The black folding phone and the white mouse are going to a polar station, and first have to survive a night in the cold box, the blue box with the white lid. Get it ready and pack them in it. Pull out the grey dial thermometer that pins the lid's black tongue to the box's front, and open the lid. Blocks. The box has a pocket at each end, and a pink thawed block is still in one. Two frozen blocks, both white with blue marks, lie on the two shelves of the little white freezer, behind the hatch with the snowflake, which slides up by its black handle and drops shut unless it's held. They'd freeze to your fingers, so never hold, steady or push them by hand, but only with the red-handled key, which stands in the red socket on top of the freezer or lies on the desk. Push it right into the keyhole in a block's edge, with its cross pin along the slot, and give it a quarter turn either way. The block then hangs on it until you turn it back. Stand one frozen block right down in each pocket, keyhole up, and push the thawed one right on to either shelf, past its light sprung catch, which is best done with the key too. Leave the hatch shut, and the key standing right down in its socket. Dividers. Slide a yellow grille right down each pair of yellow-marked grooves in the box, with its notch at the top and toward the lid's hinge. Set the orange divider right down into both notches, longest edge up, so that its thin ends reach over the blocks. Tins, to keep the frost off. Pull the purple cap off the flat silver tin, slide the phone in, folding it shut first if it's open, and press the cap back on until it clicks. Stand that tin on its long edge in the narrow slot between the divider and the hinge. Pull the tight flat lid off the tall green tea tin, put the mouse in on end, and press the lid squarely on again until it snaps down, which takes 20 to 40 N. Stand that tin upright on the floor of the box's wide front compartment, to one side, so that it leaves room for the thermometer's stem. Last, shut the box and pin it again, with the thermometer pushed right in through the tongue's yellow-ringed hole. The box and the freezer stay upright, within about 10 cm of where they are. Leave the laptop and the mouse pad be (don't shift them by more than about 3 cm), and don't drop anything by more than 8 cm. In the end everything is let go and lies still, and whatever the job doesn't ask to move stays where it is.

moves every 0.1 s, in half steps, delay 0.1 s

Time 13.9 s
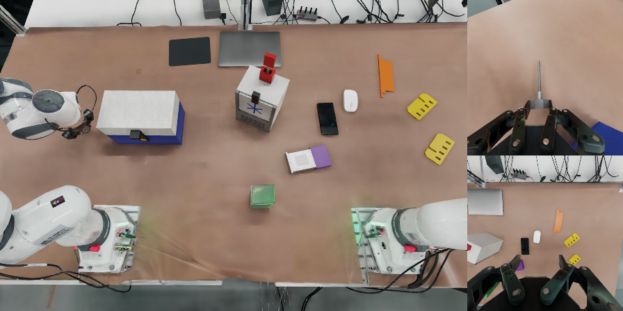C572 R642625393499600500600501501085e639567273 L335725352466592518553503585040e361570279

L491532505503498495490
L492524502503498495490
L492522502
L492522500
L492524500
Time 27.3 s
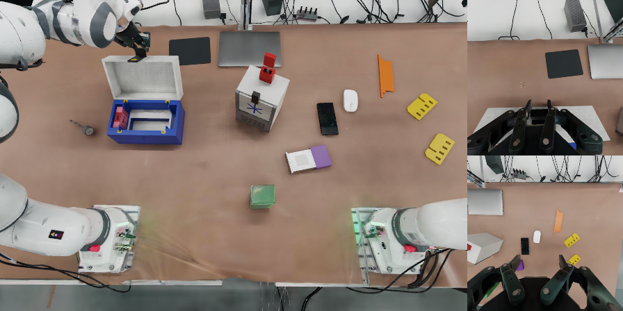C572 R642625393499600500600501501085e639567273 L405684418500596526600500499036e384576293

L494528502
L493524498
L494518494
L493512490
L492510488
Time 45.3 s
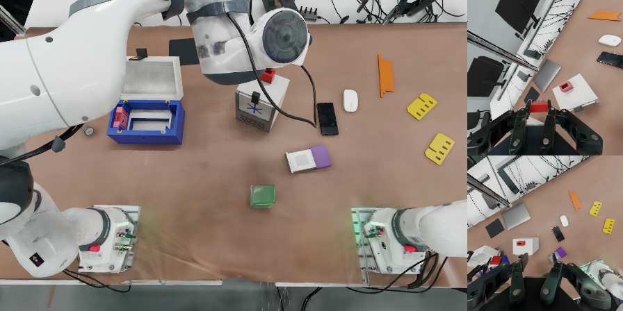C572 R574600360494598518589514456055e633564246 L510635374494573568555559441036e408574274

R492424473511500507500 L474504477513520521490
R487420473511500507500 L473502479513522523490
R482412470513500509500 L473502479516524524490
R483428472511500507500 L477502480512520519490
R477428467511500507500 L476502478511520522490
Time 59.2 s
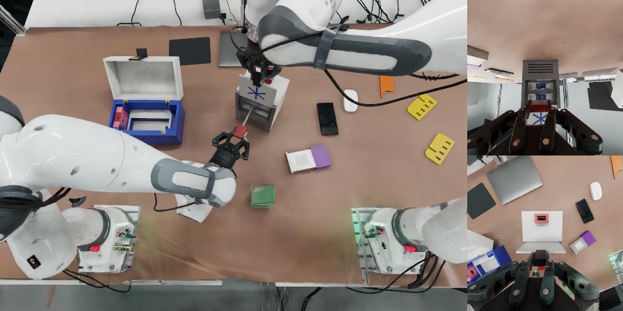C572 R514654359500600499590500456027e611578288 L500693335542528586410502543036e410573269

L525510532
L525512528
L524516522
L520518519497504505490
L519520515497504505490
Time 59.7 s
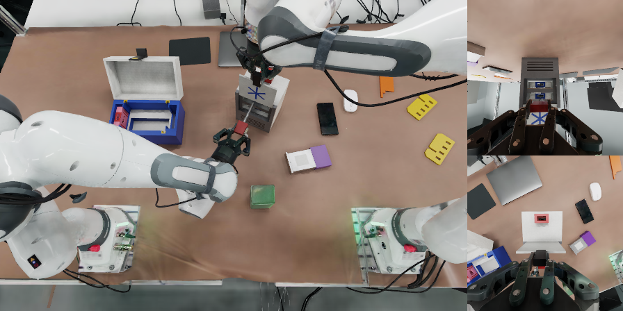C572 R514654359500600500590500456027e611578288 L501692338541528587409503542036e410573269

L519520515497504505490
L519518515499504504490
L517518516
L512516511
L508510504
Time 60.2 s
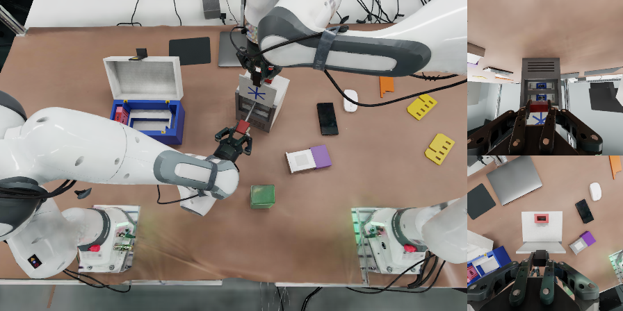C572 R514654359500600500590500456027e611578288 L503693339542529586410502544036e411574271

L504504499
L501496497
L499492496
L497492497
L497492497
L497492497
L497492497
L497492497
L497492497
L497494497
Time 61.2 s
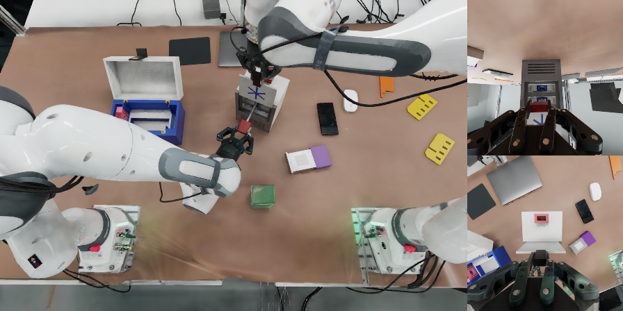C572 R514654359500600500590500456027e611578288 L504695340542530586410501544036e412576272

L497496497
L494498495
L494500495
L494500495
L497500497
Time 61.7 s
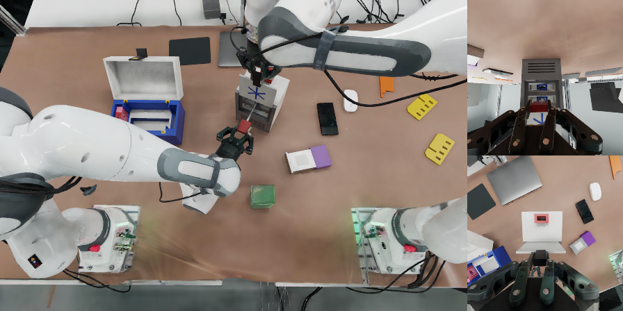C572 R514654359500600500590500456027e611578288 L504694340542530586410501544036e412575272

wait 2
L503500503
L505500509
L507500515
L510500520
L512500524
L513500529
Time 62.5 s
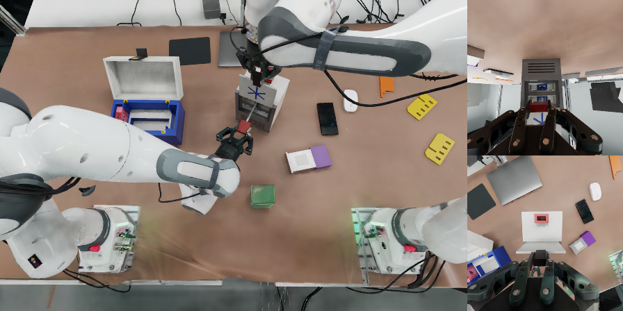C572 R514654359500600500590500456027e611578288 L504694339543530585410501544036e412575272

L513502527
L510504524
L510508520
L510510518
L510510518
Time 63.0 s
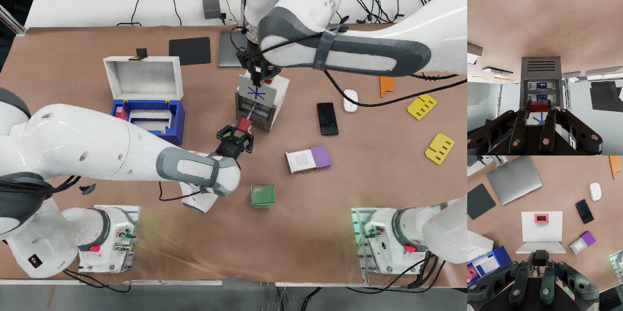C572 R514654359500600500590500456027e611578288 L504693341543529586410501544036e412575272

L510510518
L509510516
L507510517
L507508515
L507506515
L507506515
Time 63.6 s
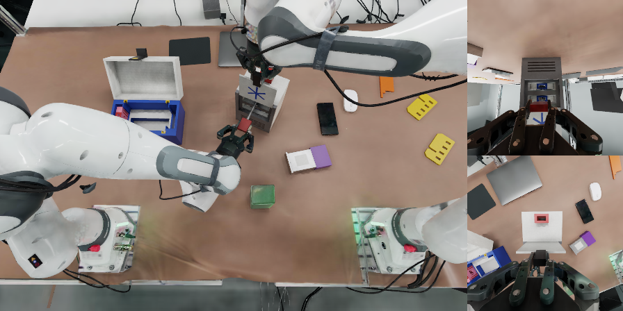C572 R514654359500600500590500456027e611578288 L505693341543530585411502545036e412575272

L507506515
L507504515
L507504515
L507504515
L507504515
L507504515
L507504515
L501502504
L495502491
L490502482
L486502475
L484502469
L484502467
L481502466
L479500465
L476498463
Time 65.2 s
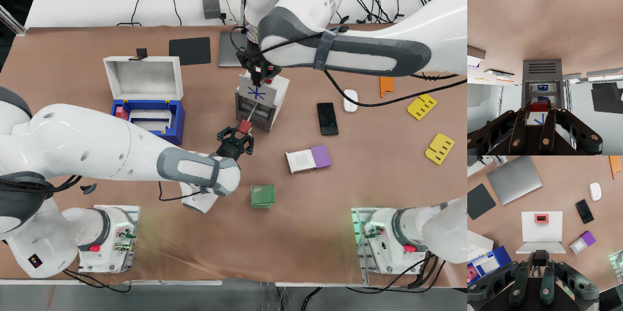C572 R514654359500600500590500456027e611578288 L505695339544531585411501545036e412575272

L474494462
L472492465
L473488468503494497490
L475486474503494497490
L476484476503494497490
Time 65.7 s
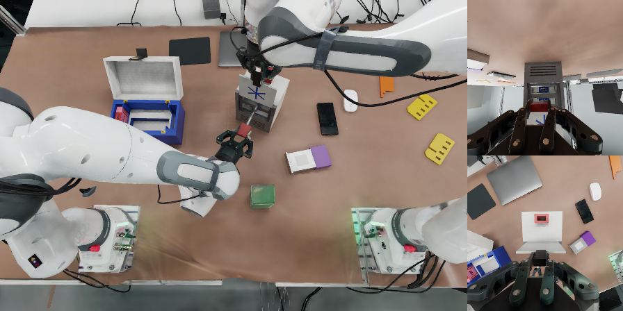C572 R514654359500600500590500456027e611578288 L504696337544532584411501546036e412575272

L476484478503494497490
L476484478503494497490
L481484479
L485488486
L492492494
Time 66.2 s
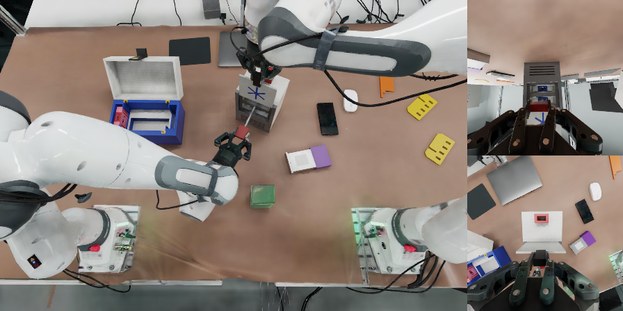C572 R514654359500600500590500456027e611578288 L502695334542530585410500544036e411574270

L496498501
L499502504
L501504504
L503506503
L503506503
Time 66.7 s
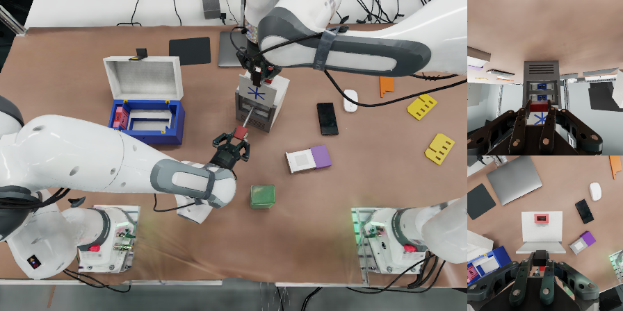C572 R514654359500600500590500456027e611578288 L501693334542530586410501544036e410573269

L503506503
L503506503
L503506503
L503506503
L503506503
L504506505494502502490
L507506508490502503490
L507506508490502503490
L507502508494502502490
L508498504
L506498500
L508498498
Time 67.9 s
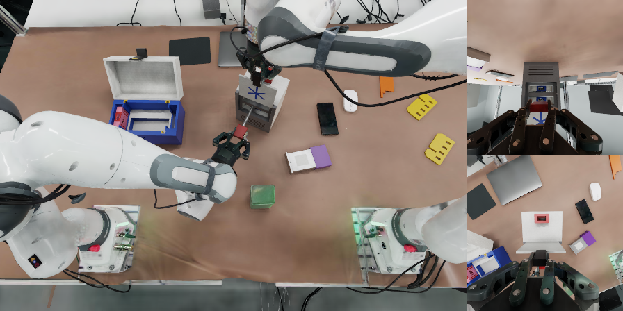C572 R514654359500600500590500456027e611578288 L501694335542532585410503543036e410573269

L508498498
L506498500
L504496501
L503496501
hold
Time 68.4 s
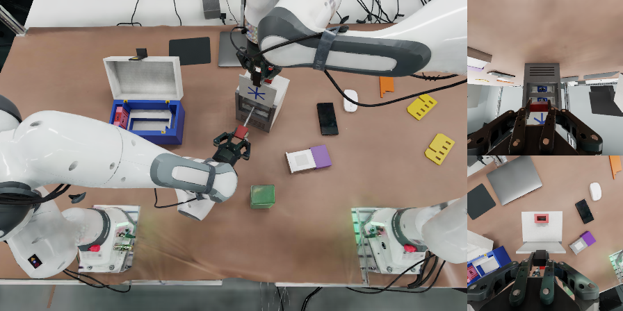C572 R514654359500600500590500456027e611578288 L501695335542533584410503544036e410573269

L504496507
L506496513
L510498518
L510500520
L510502520
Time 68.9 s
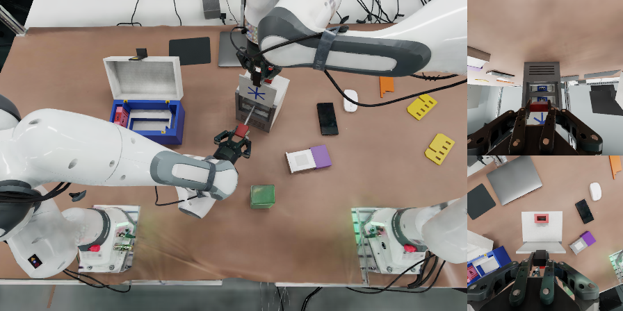C572 R514654359500600500590500456027e611578288 L502694336542533584410502544036e410573270

L512506519
L511508515
L509510510
L508512506
L507514502
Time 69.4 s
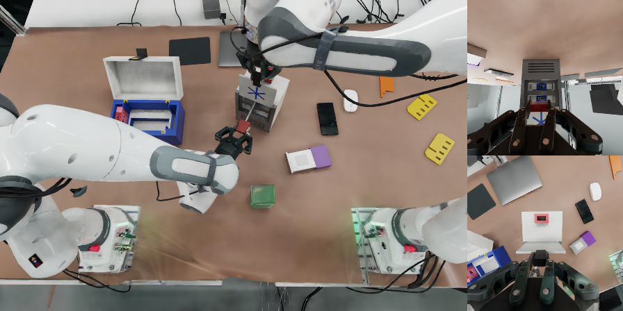C572 R514654359500600500590500456027e611578288 L503693339542533584410502544036e409573270

L507514502
L507514502
L505512503
L505508503
L503504501
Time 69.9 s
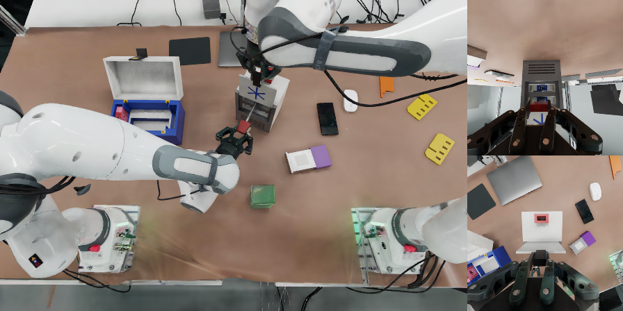C572 R514654359500600500590500456027e611578288 L504694339543533584411502545036e410574271

hold
L499496498
L499494498
L499494498
L499494498
L497496499
L497496499
L497496499
L497496499
L501496502
L502496508
L505496511
L507498515
L508500519
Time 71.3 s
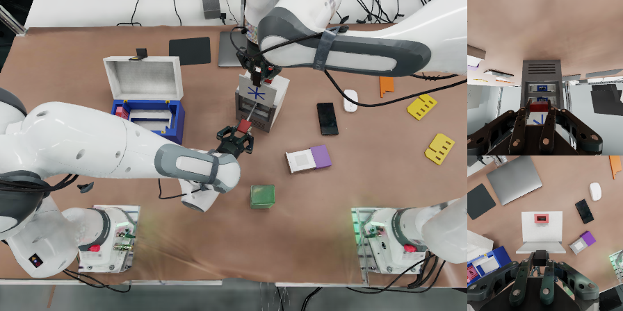C572 R514654359500600500590500456027e611578288 L504694340543533584411502545036e411575272

L508502519
L507506515
L509506514
L509506514
L508506512
L508506512
L508506512
L506506513
L505506509
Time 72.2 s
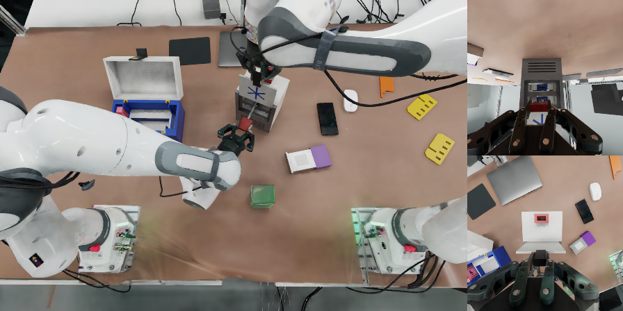C572 R514654359500600500590500456027e611578288 L505694342543533584411502545036e411575273

L501504504
L497504499
L496504495
L496504493
L496504493
L496502493
L496502493
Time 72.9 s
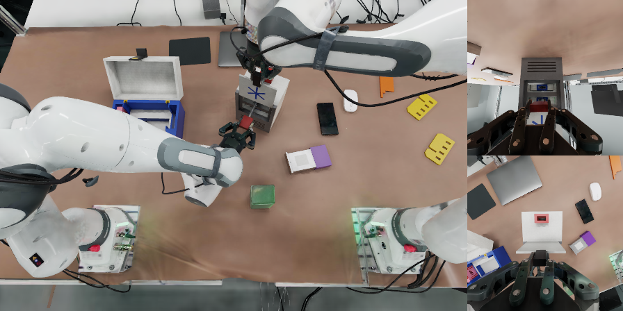C572 R514654359500600500590500456027e611578288 L506694344543533584410502544036e412576274

L496502493
L496502495
L496502495
L503500510
L509500522
L514500531
L514498531
L518498536
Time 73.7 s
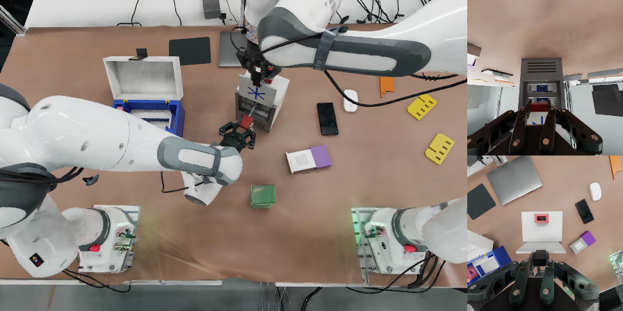C572 R514654359500600500590500456027e611578288 L506694345543534584411502545036e412576274

L519500536
L520500538
L520500538
L520500538
L520498538
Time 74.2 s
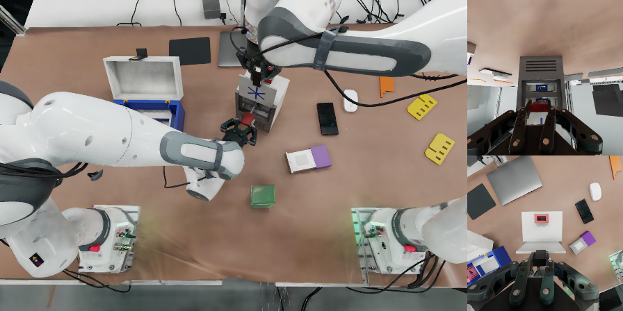C572 R514654359500600500590500456027e611578288 L508694348543534584411502545036e412577276

L519498534
L515498529
L513498523
L510498520
L510498520
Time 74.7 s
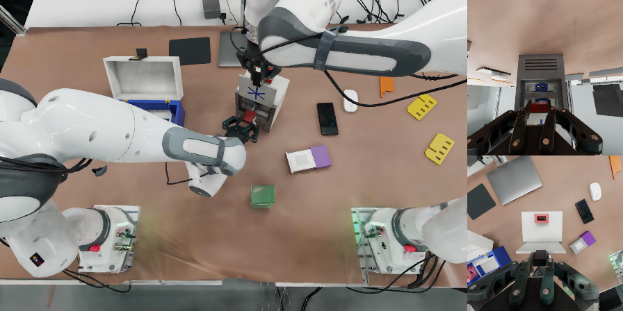C572 R514654359500600500590500456027e611578288 L509694350543534584411502545036e413577277

L509498516
L506498513
L504498507
hold
hold
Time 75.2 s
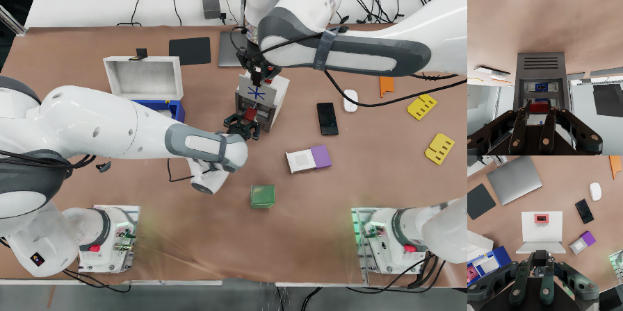C572 R514654359500600500590500456027e611578288 L510694353543534584411502545036e414578278

L499498498493500485490
L499498498487500471490
L499498498481500458490
L499496496478500450490
L499494496478500448490
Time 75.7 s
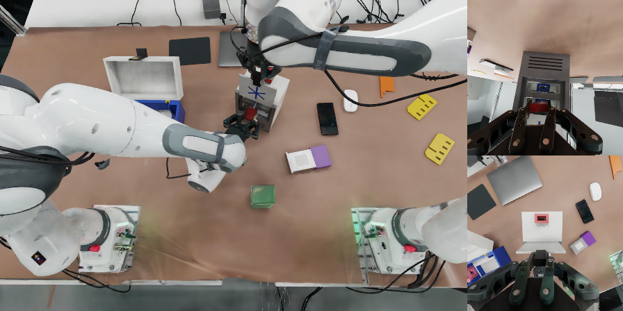C572 R514654359500600500590500456027e611578288 L510695353547532582412516544036e413578279

L497494497478500448490
L497494497478498448490
L497494497477498446490
L497494497477498446490
L497494497477496446490
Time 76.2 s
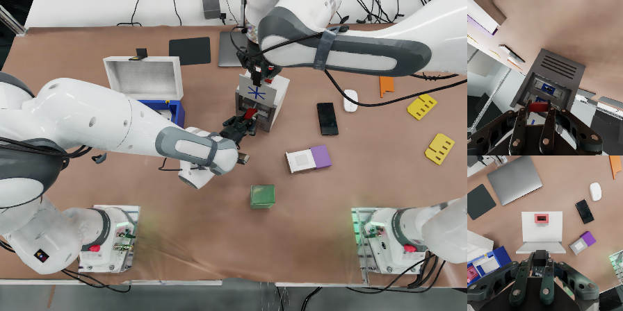C572 R514654359500600500590500456027e611578288 L511695352557528577422549539036e411578281

L495494497477496446490
L495494497477496446490
L495494497477496446490
L493494498477496444490
L493494498477496444490
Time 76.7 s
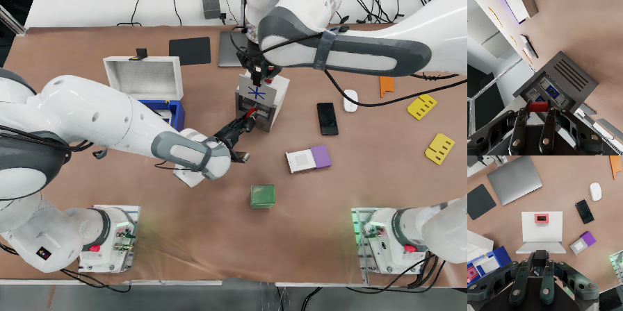C572 R514654359500600500590500456027e611578288 L511694352564520574442576529036e411579284

L493496498477496446490
L491496499477496446490e513510507
L491496499477496446490e516512505
L491496499475498447490
L491498499475498447490
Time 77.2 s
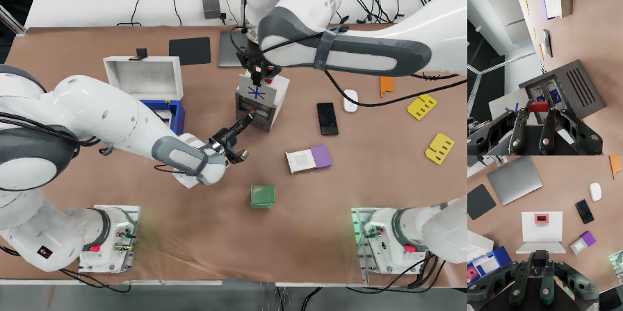C572 R514654359500600500590500456027e611578288 L512694352567509573470594515036e412582287

L491498499475498447490
L491498499477498446490
L491500499484498463490
L491500499491500478490
L491500499495500489490
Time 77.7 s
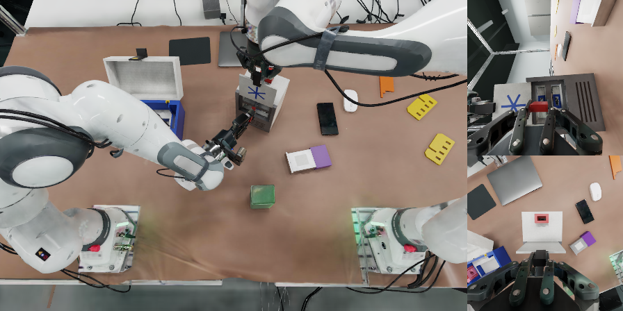C572 R514654359500600500590500456027e611578288 L512693352568499574498600502036e415585289

L491500499496500493490
L491500499496500495490
L491500499
L491500499
L491500499
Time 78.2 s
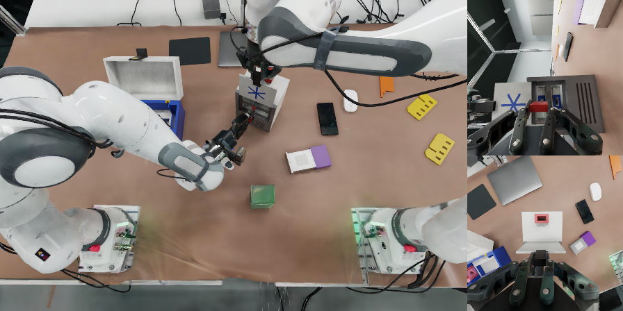C572 R514654359500600500590500456027e611578288 L512693352567499574500600501036e416585289

L491500499
L491500499
L491500499
L491500499
L491500499
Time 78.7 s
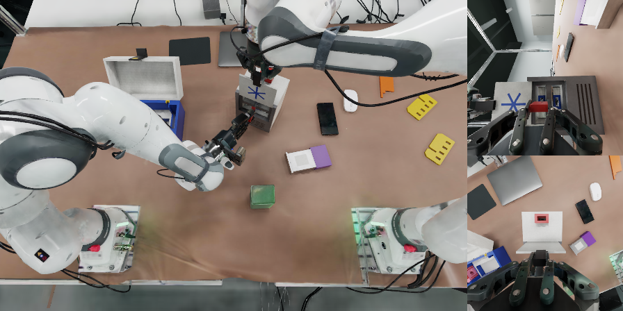C572 R514654359500600500590500456027e611578288 L512693352568498574502600500036e416585288

L491500499
L491500499
L491500499
L478500471
L466500444
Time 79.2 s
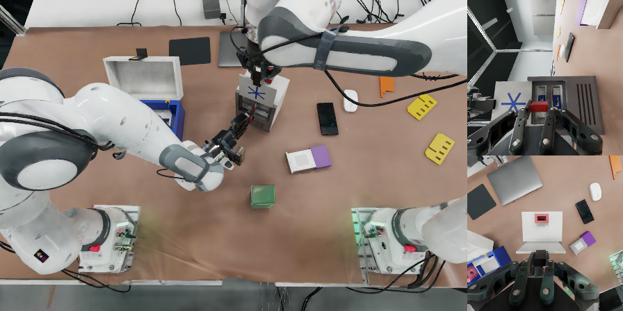C572 R514654359500600500590500456027e611578288 L511693352568498574503600500036e417585288

L467500439
L461498420
L460498406e502474445
L466498410e504476446
L465498400
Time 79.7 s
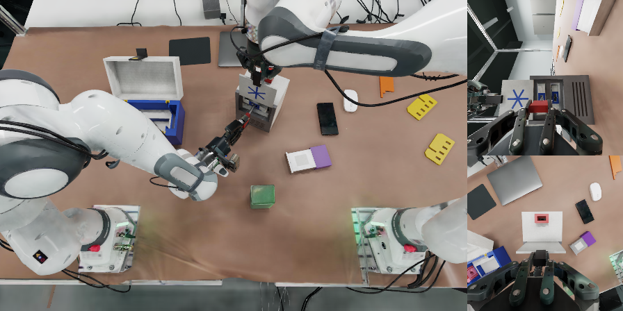C572 R514654359500600500590500456027e611578288 L506694346567498574503600500036e416583285

L463496401
L471494419
L468494416
L464492411500500500490
L465490408e497480449
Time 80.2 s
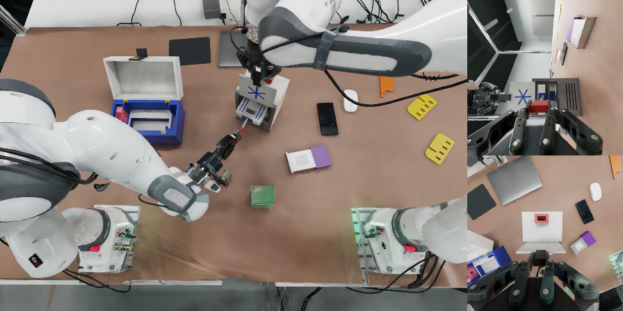C572 R514654359500600500590500456027e611578288 L498695331567499574502600499036e416579277

L454474424491486497490e475464432
L447452445486474494490
L446432462481466491490
L447424472476464491490
L450424480474464491490
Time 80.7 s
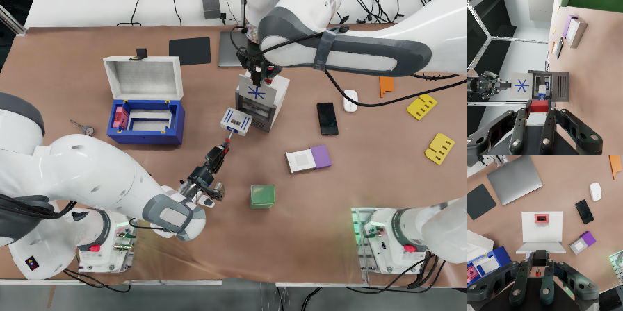C572 R514654359500600500590500456027e611578288 L487695322554508584504599488036e413575267

L451426484474464489490
L454432487474464489490
L459436490476464489490
L466442492474466491490
L474444496474466491490
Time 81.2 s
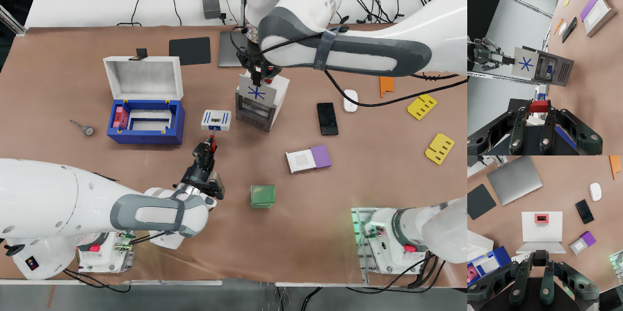C572 R514654359500600500590500456027e611578288 L475687322529524593518594470036e397566254

L481446500474468489490
L488448508473468487490
L494450514471468486490
L500452519471468486490
L505452522470468484490
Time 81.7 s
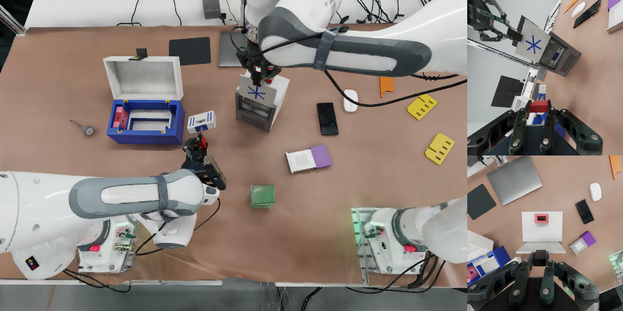C572 R514654359500600500590500456027e611578288 L467682322509541591537584459036e385564247

L508452525470470484490
L508454527469470482490
L508454527469472482490
L507454529469472480490
L507454529469474480490
